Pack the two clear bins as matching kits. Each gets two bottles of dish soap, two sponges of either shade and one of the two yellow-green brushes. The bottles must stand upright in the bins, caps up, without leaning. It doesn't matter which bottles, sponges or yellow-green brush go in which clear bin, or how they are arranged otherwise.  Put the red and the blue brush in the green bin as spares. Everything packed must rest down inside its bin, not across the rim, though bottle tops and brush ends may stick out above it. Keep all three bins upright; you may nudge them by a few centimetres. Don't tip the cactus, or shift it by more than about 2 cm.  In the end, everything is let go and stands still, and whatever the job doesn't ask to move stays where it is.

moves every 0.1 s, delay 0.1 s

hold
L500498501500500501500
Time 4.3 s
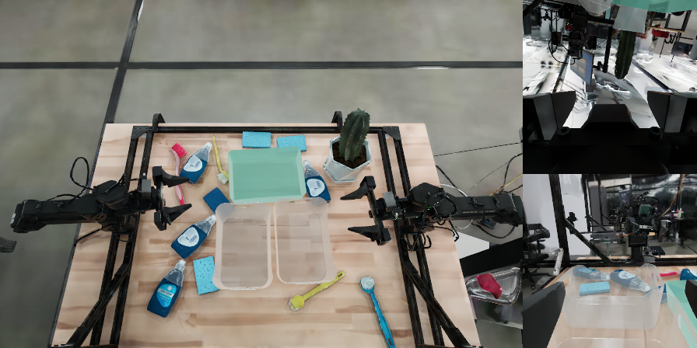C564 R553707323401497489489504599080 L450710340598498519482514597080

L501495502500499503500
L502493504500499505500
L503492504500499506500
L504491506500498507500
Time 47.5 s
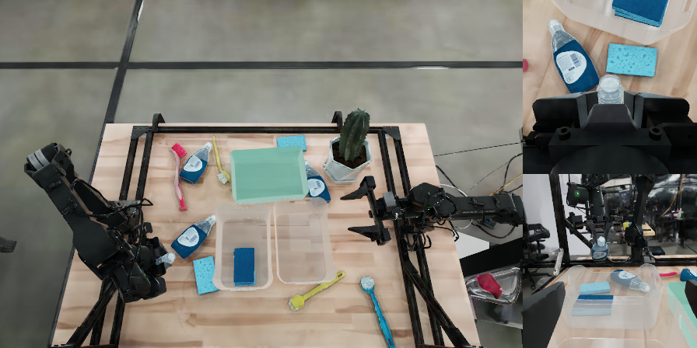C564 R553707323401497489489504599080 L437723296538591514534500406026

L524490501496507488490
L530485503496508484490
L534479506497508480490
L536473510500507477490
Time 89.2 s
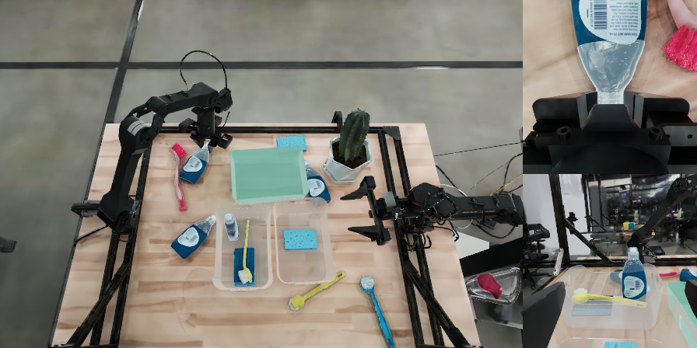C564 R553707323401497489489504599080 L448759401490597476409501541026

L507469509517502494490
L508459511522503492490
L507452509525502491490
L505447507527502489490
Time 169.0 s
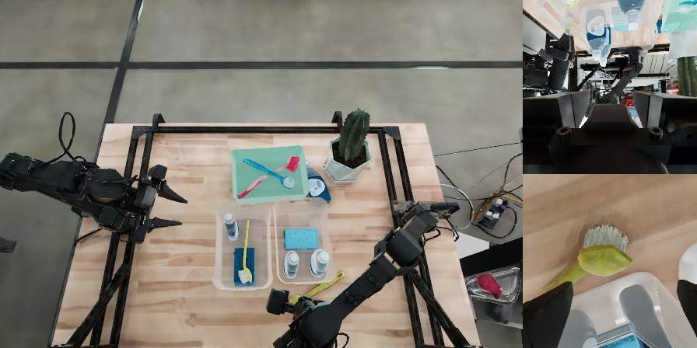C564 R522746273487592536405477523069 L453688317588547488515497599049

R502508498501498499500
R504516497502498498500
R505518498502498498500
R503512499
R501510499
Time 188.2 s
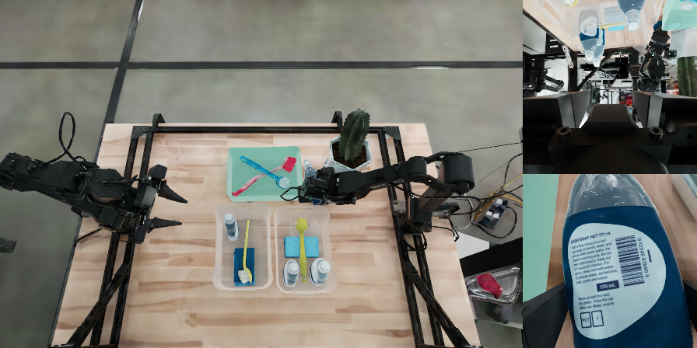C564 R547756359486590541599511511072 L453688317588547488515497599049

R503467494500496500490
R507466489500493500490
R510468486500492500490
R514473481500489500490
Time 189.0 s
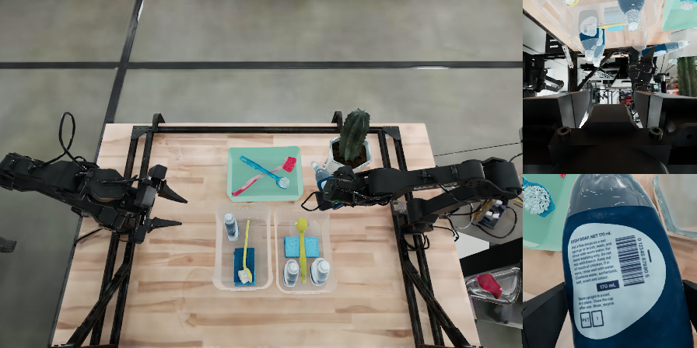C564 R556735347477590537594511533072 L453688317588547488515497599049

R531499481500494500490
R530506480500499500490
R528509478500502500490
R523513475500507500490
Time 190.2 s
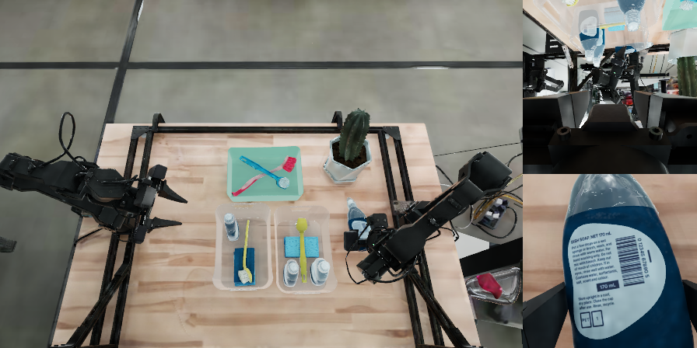C564 R577749319488590543599511506072 L453688317588547488515497599049

R503513484500509500490
R502509490500506500490
R502508492500504500490
R501507493500505500490
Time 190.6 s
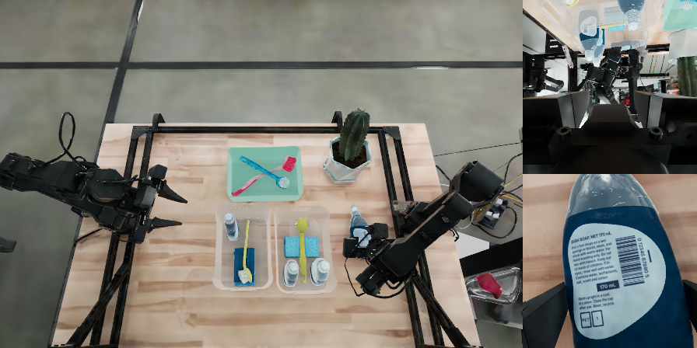C564 R578753313492589544599511496072 L453688317588547488515497599049

R500507493500504500490
R501506495500503500490
R501505496500502500490
R500502497
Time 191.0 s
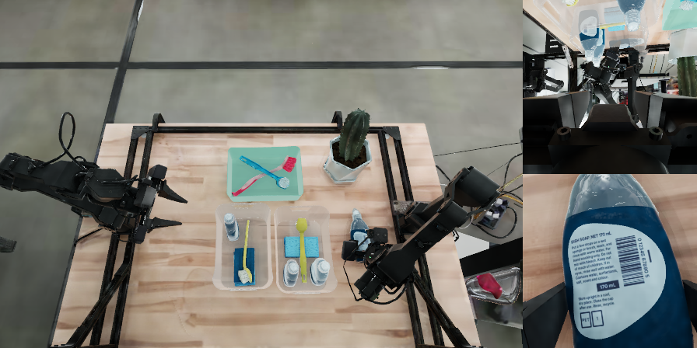C564 R578755311494589544599511491072 L453688317588547488515497599049

R501503498
R501504499500501500490
R501505499
R500505499500502500490
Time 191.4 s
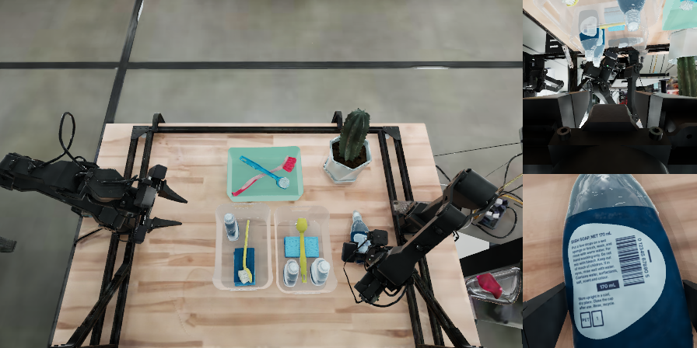C564 R578757310495590544599511489072 L453688317588547488515497599049

R500503499
R500501500500500500514
R500500500500500500509
R501500500500500500508
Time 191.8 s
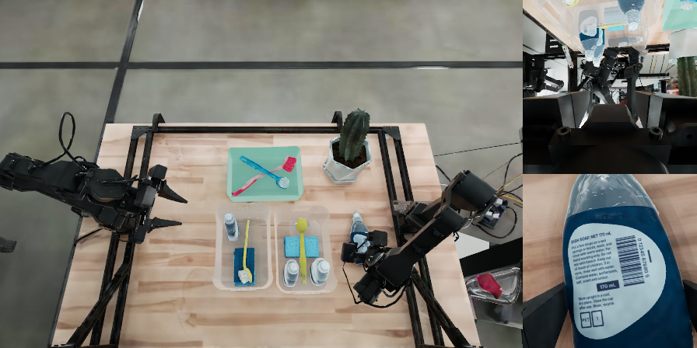C564 R578758310495590544599511488075 L453688317588547488515497599049

hold
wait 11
R499486506499500498500
R499471512498500496500
R501473517493501491500
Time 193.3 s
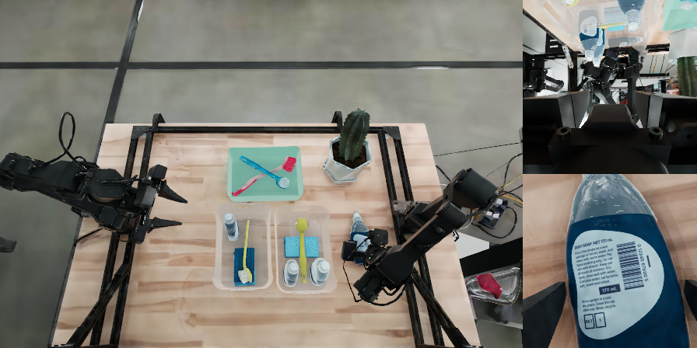C564 R578754311497590543599510487079 L453688317588547488515497599049

R503482519489500487500
R504490517486500487500
R503493513484499490500
R504496512483499492477
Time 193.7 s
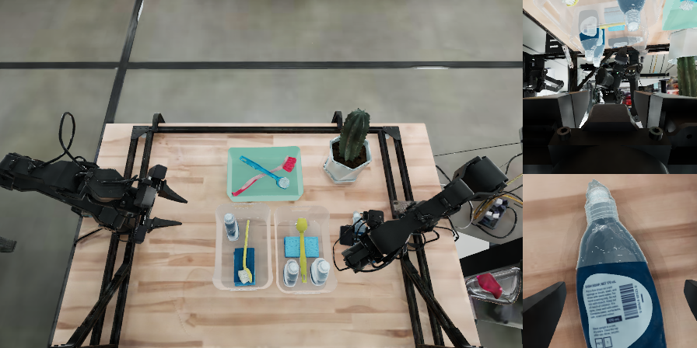C564 R579747318511595529599492487079 L453688317588547488515497599049

R503497511482498494477
R501498510482497497485
R500499509482497499500
R498500509482497503500
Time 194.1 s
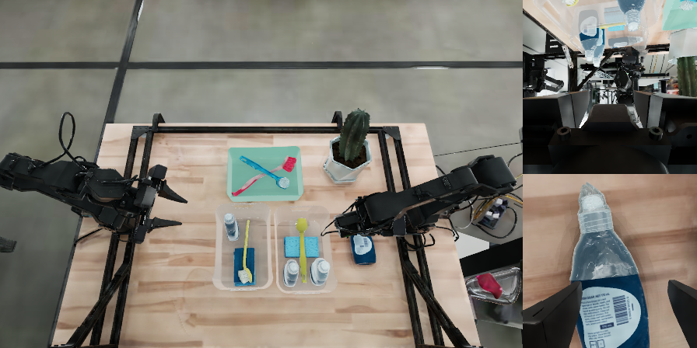C564 R580746322518598505598483493056 L453688317588547488515497599049

R497501509483497505500
R498502505489498503500
R498503504493498503500
R498504505495499503500
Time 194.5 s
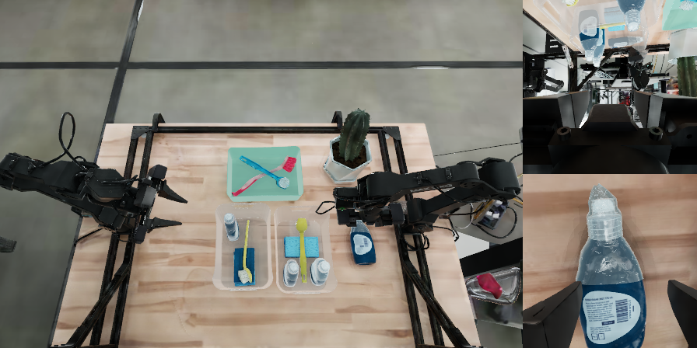C564 R579746325513598486599487499056 L453688317588547488515497599049

R499504505496499503500
R498503504496499503500
R498503503496499502500
R499503504496499502500
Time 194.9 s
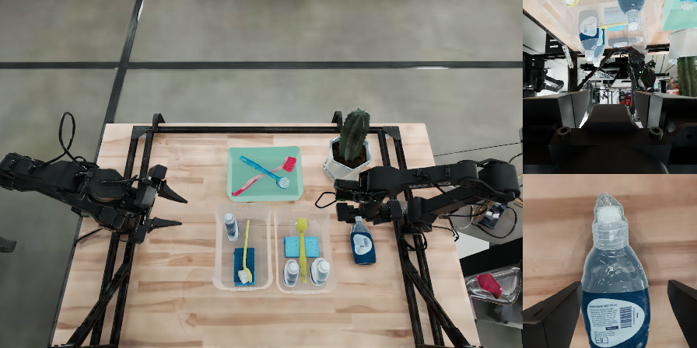C564 R578748327509598480600491500056 L453688317588547488515497599049

R499503503497499503500
R499502503498499502500
hold
hold
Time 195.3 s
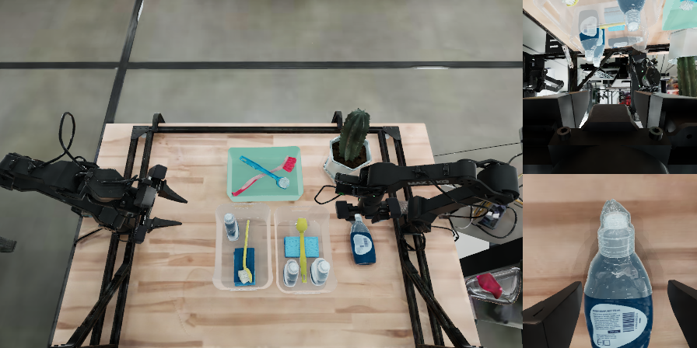C564 R578749328506597477600494502056 L453688317588547488515497599049

hold
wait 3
R499508504498500502500
R499514507497499503500
R499515508497499504500
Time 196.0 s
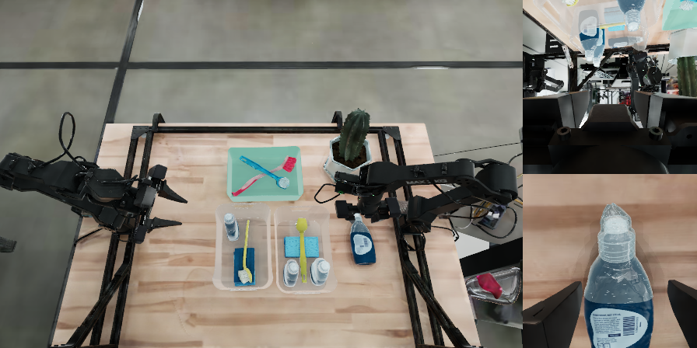C564 R578750329505597475600495502056 L453688317588547488515497599049

R498510506498499503500
R500509504
R501508503
R502508502
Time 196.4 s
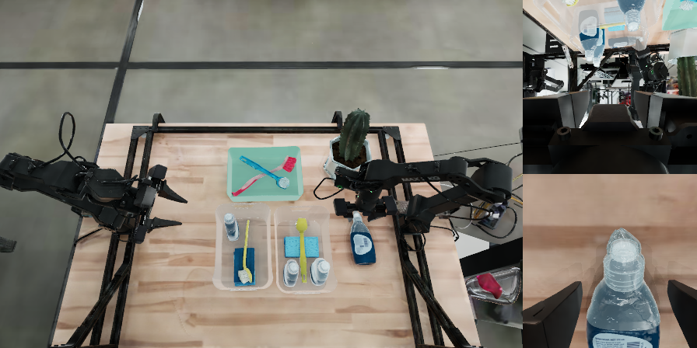C564 R577755331502596473600499503056 L453688317588547488515497599049

R501506502
R501504501
R501504501
R501505501
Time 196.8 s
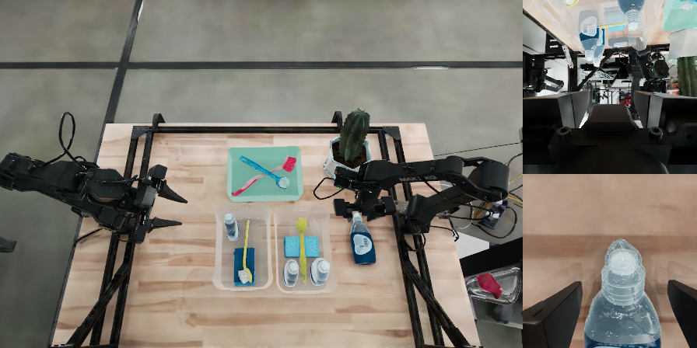C564 R577757332502596472600499503056 L453688317588547488515497599049

R501505501
R501504501
R501502501500500500460
R501502500500500500460
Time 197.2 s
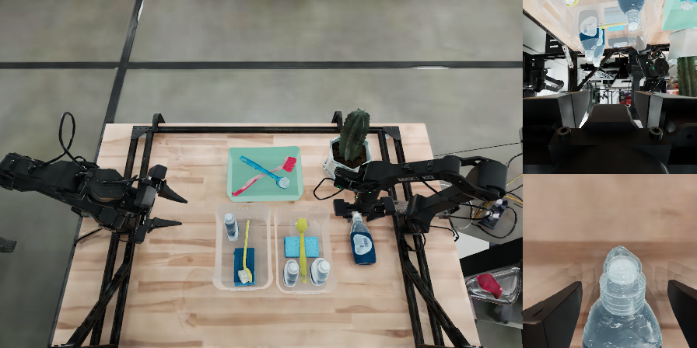C564 R578758332502596472600499503050 L453688317588547488515497599049

R500501500500500500460
R501501501500500500474
R501501501500500500474
R501501500500500500474
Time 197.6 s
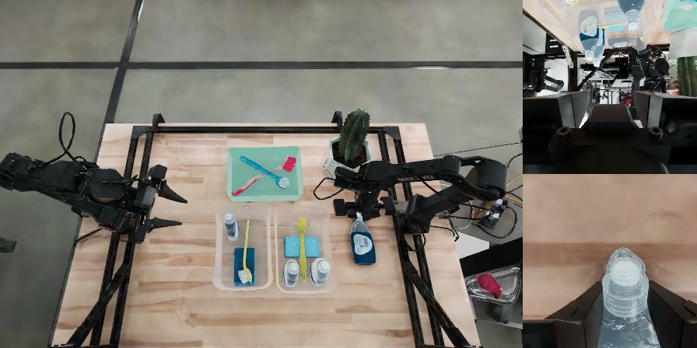C564 R578758332501596472600499503026 L453688317588547488515497599049

hold
hold
R501494501506495500490
R501489501511489500490
R498484502514486502490
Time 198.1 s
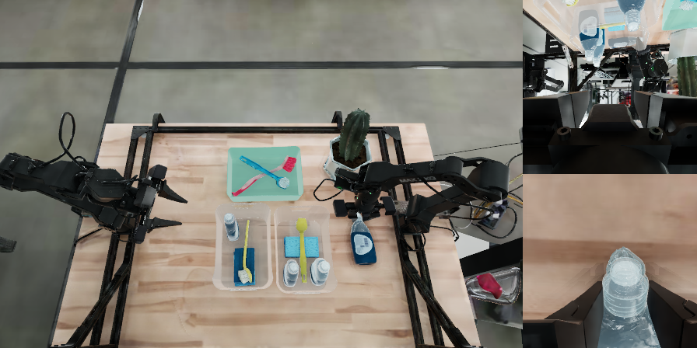C564 R577758332501597474600500506026 L453688317588547488515497599049

R498483502515486502490
R496481502515486504490
R496479502514486505490
R494476501513486506490
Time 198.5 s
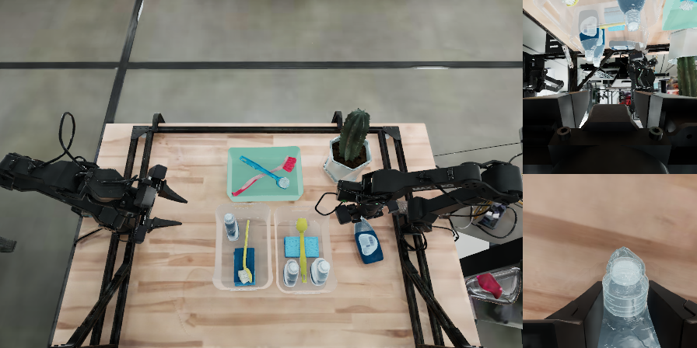C564 R577751333501600497596500527026 L453688317588547488515497599049

R493475501513486507490
R491472499511485509490
R489470499510485510490
R485466497508485512490
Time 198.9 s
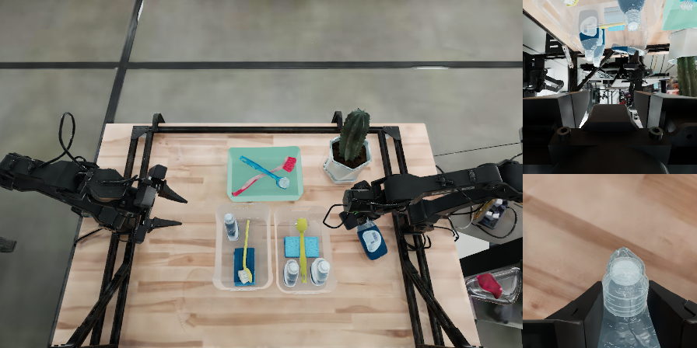C564 R574741333490599513589503546026 L453688317588547488515497599049

R483463496507485513490
R475459496502486514490
R469457497498486514490
R463458500496487515490
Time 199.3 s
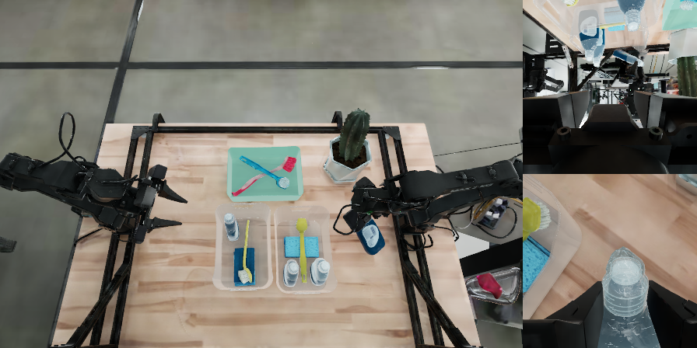C564 R568728332473595517578511561026 L453688317588547488515497599049

R459460503496487516490
R459463505499487516490
R460465505502487516490
R463468504505488515490
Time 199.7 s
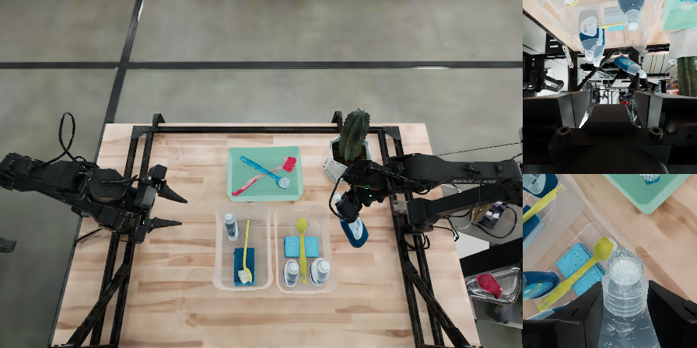C564 R552713333452587505561529573026 L453688317588547488515497599049

R465469504506488515490
R468469502508488516490
R470470501509489515490
R471470499510490515490
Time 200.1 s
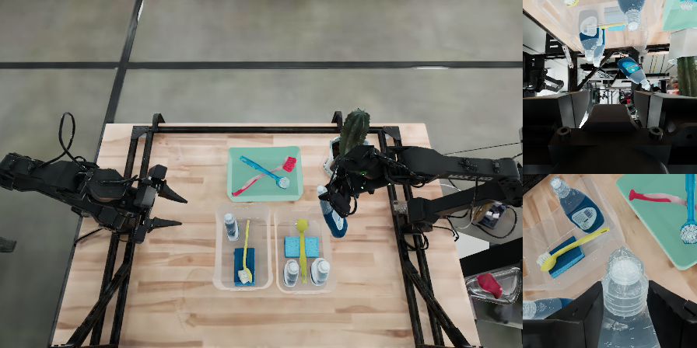C564 R536700334432574502539533586026 L453688317588547488515497599049

R472470498511490515490
R474470496512491515490
R475469495512491515490
R476469493512492515490
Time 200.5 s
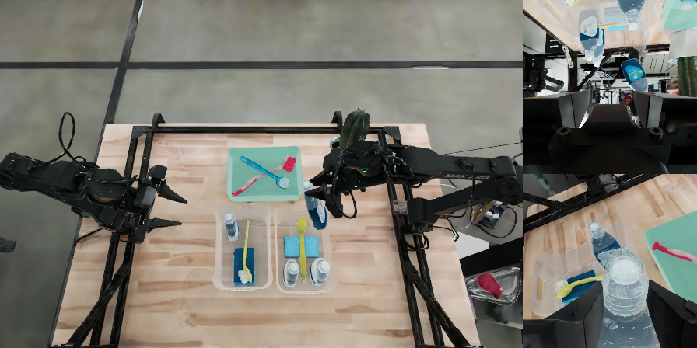C564 R526691334420560502522527594026 L453688317588547488515497599049

R477469492512493515490
R479467489512493516490
R481467490512493516490
R483466489512494516490
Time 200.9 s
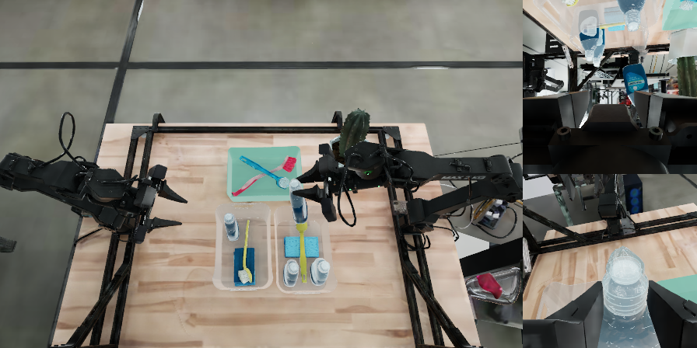C564 R516678330408540501506513599026 L453688317588547488515497599049

R485465488512495516490
R491478492507497510490
R497491497502499504490
R500498501
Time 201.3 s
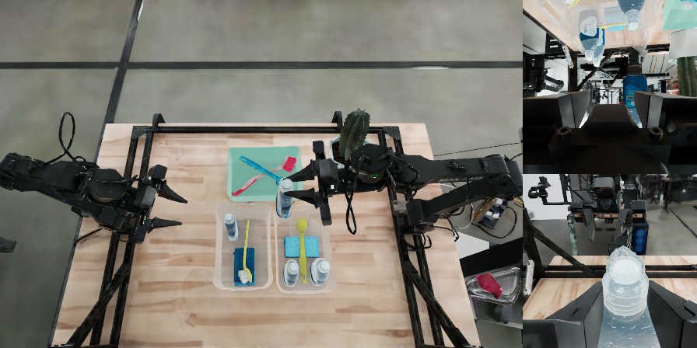C564 R510668326403524499499500600026 L453688317588547488515497599049

R500498501
R501498501
R501497500
R500498500
hold
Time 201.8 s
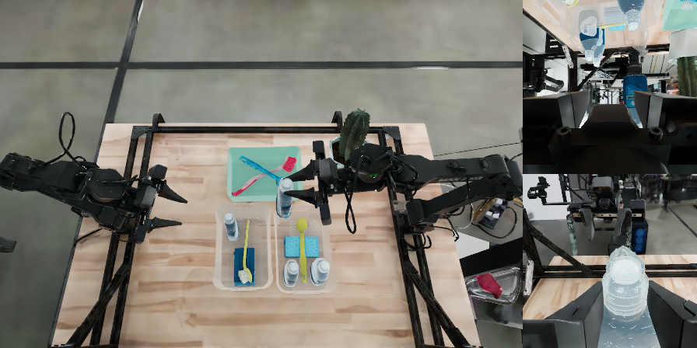C564 R510668326403524499499501600026 L453688317588547488515497599049

hold
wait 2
R491511500
R481523499
R483521498
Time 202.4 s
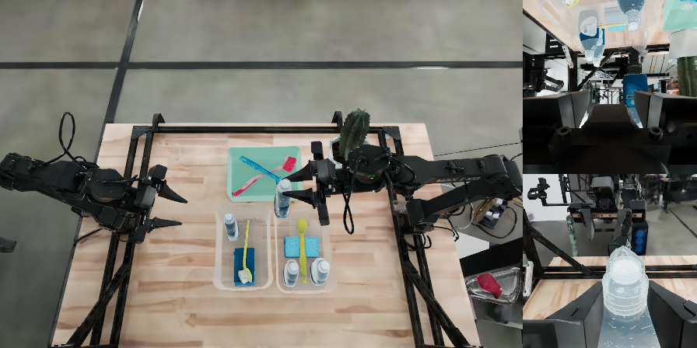C564 R508670326403524499499501600026 L453688317588547488515497599049

R485521499
R483526499
R481531499
R483533499
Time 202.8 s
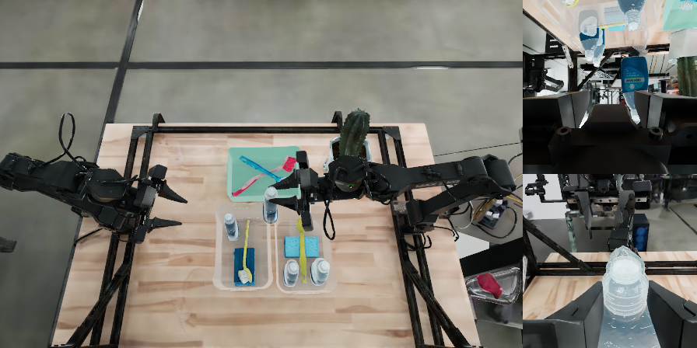C564 R501681325403524499499501600026 L453688317588547488515497599049

R485533499
R486533498
R488534498
R490536499
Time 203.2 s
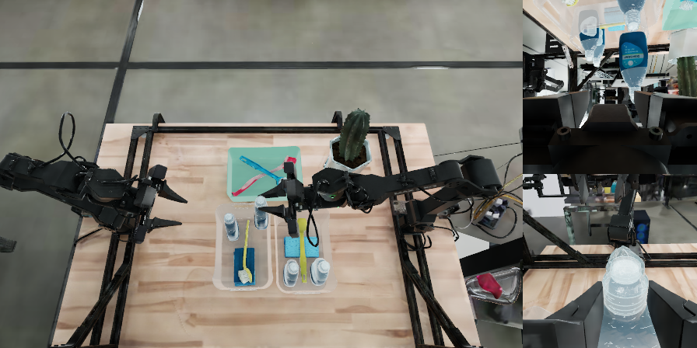C564 R495694325403525499499501600026 L453688317588547488515497599049

R492536500
R495536499
R497534499
R499531499
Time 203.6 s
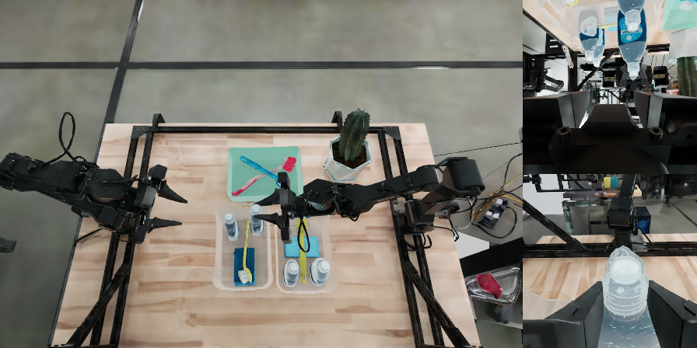C564 R493708325403525499499501600026 L453688317588547488515497599049

R499523499
R501518500
R502516500
R502514500
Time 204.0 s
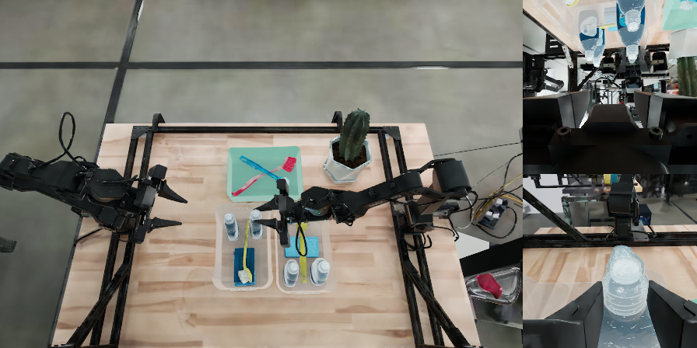C564 R493717324403525499499501600026 L453688317588547488515497599049

R501510500
R501508500
R501507500
R501506500
